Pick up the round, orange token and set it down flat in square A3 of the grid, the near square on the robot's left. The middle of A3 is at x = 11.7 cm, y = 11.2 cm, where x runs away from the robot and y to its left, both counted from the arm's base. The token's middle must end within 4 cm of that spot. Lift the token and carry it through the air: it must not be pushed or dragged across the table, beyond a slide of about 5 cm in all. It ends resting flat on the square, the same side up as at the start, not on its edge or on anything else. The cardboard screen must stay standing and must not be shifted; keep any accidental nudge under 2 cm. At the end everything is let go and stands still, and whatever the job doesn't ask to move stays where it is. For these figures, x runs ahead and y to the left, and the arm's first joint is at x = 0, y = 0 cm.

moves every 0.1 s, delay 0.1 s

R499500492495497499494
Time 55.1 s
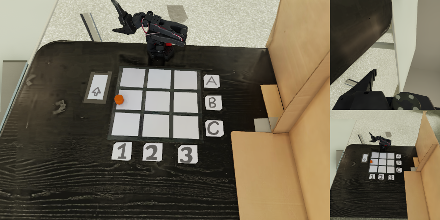C559 R454653435413543522540590484115

R498498484489495499494
R498498477486493496489
R498498474485492495492
R499497472484492494487
R500497471484492493491
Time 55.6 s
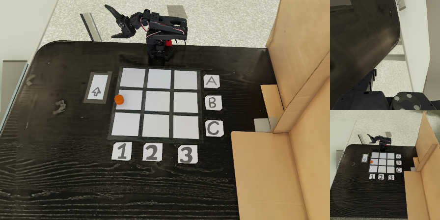C559 R454655425416554505550581469102

R500497469485492492486
R501499468486492491491
R503499468486493489486
R503499467487494488490
R504500465488494487485
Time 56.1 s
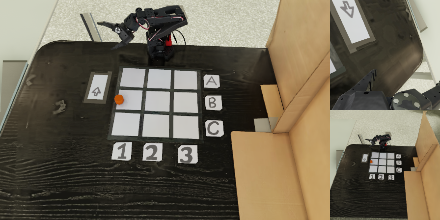C559 R455656409429568479569559458083

R506500463489494486489
R507500464491495486484
R508501464493497485488
R506501476496498491493
R507501476496499491492
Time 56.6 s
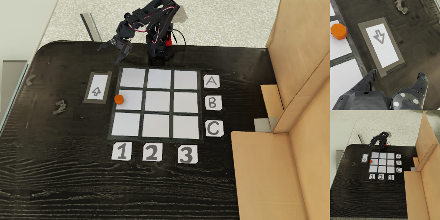C559 R458657393451579465584533456062

R509502468496500487493
R508501472498499490495
R510503474499500490500
R512505471499502488500
R512506472500502489500
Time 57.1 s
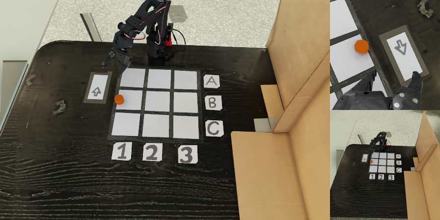C559 R464661379470588463588512455054

R510507477500502493500
R507507482499500496500
R506506486499500497500
R505503487499500498500
R504502489499500498500
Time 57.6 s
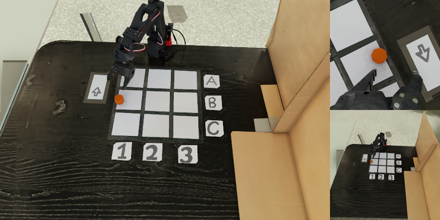C559 R468666371480592466588502453054

R504502491
R503501492498500499500
R503501491
R503501491498500499500
R503500491
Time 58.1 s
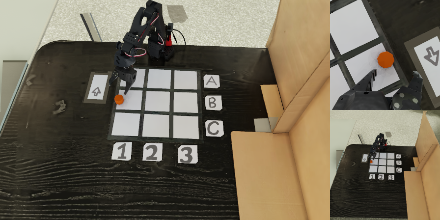C559 R470668368483593467588500453054

R502498493
R500497495
R499496496
R500497497
R500497496
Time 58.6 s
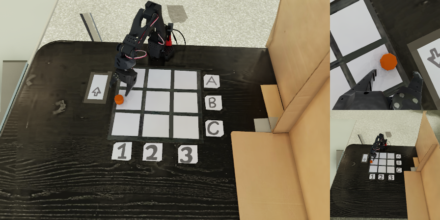C559 R470669367484593468589499454054

R500497497
R500497497
R500498498
hold
hold
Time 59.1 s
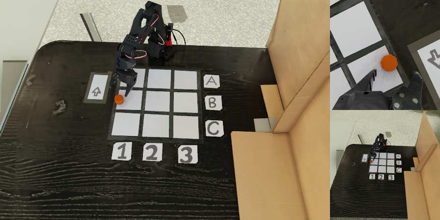C559 R470668366483593467588499453054

hold
R498506498501501499500
R497512496
R498516497
R497515498
R497512499500501500494
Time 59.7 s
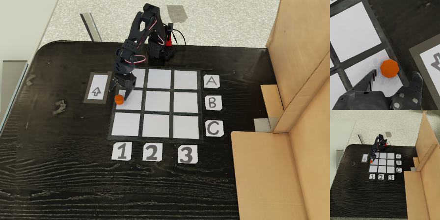C559 R469672364483593466588499453054

R497509500500501500494
R497506502501501500484
R496504503501502499487
R496502503501502500460
R497502503501501500461
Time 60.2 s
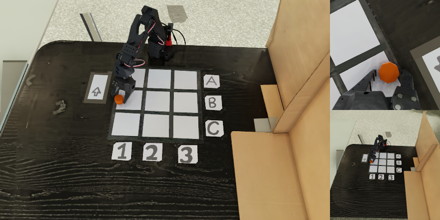C559 R468675363483592466588499452034

R498501502501501500471
R499501502501501500471
R499501502501500500471
R500495502
R500488502
R505478503500499500490
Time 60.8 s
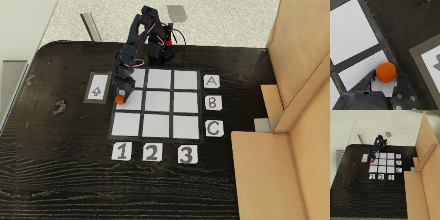C559 R468675364483593467587499452029

R509470503498497501490
R506480502
R503494500
hold
hold
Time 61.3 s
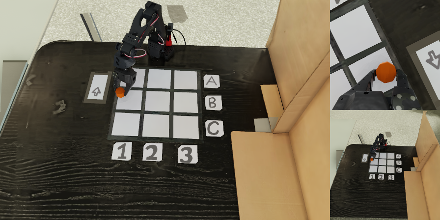C559 R470667365483593466588499453029

hold
R516498502501494500490
R531496504500488500490
R526497503500490500490
R525497505500490500490
R532498508500486500490
R528498507500488500490
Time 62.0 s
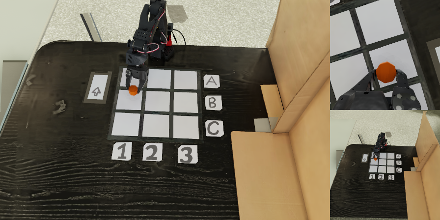C559 R483665367489592463595499469029

R526498508500488500490
R531499511501485500490
R523500509501489500490
R522500509500488500490
R529500513500484500490
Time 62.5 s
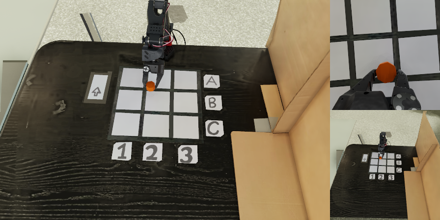C559 R497664371498592462600499492029

R519500509501489500490
R517501509500489500490
R525502514500485500490
R528502516501481500490
R525503516501482500490
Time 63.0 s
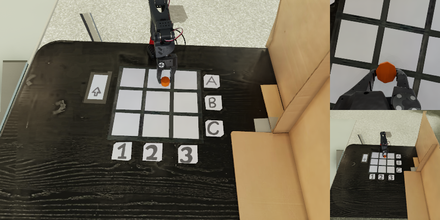C559 R510664377508592463598499519029

R524505516500482500490
R524506517500481500490
R522507517500482500490
R521508515500483500490
R518511514500485500490
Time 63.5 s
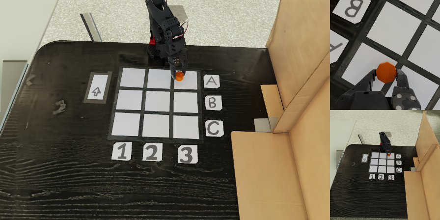C559 R522667386520593468586499551029

R514513512500487500490
R510516510500490500490
R507517508500493500490
R503516506501496501490
R502513503
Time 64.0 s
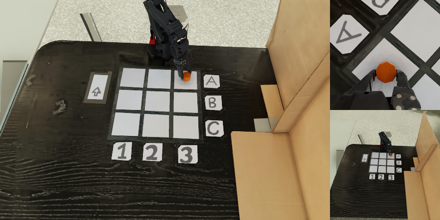C559 R528673390527592471575499566029

R500507501501499501514
R499503501501499501511
R499502501501500501509
hold
hold
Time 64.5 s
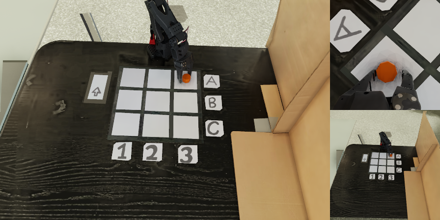C559 R528676391526592472575499566039

hold
hold
R501498502500498500509
R503495503500497500509
R502486504500497500510
R502477503499497499505
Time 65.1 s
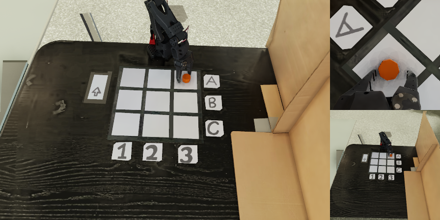C559 R528675392525593474573499568047

R502464502499498498500
R500456503
R501472501
R501492500
hold
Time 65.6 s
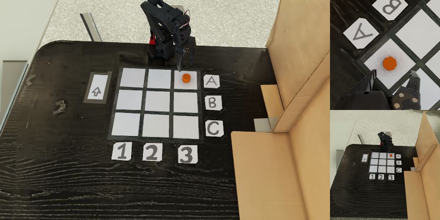C559 R529660393526593474571499570050

hold
hold
hold
hold
hold
hold
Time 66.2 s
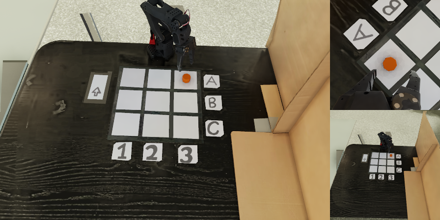C559 R529660393527593474572499570050

hold
hold
hold
hold
hold
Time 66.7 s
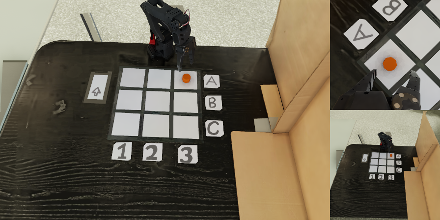C559 R529660393527593474572499570050

done
